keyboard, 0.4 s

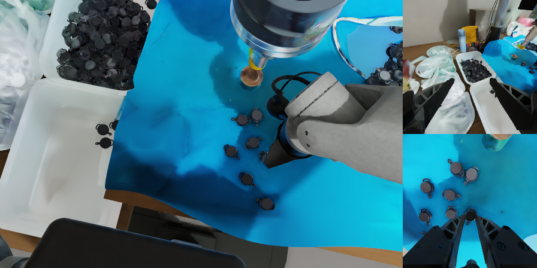R 164 724 147, -2 100 5, 77 -2 64, 23. L -399 523 231, 47 59 66, 82 -2 -57, 82. Camera 740, 0 97 23, 100 0 0

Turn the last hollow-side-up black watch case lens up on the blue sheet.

R> d1 i6 e2 j4 z12
